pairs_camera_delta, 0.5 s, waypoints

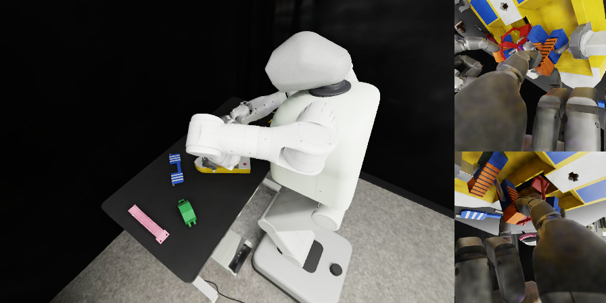R -60 -59 1202, -35 79 50, 93 24 26, 18, tips -43 -82 195, -42 -109 196, -24 -79 96, -4 -83 91, 16 -88 80. L -74 34 1113, 15 20 97, -96 25 9, 18, tips -42 81 195, -42 108 195, -25 76 100, -5 79 94, 14 82 85. Camera 935, 0 -67 -74

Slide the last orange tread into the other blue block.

R: position x=+0 y=+0 z=+0 rotation rx=+0.1 ry=+0.0 rz=+0.1 grip=-10 thumb thumb_x=+0 thumb_y=+0 thumb_z=+0 ring ring_x=+0 ring_y=+0 ring_z=+0 little little_x=+0 little_y=+0 little_z=+0 | L: position x=+0 y=+1 z=+2 rotation rx=-0.1 ry=+0.1 rz=-0.1 grip=-15 thumb thumb_x=+0 thumb_y=+0 thumb_z=+0 index index_x=+0 index_y=+0 index_z=+0 ring ring_x=+0 ring_y=+0 ring_z=+0
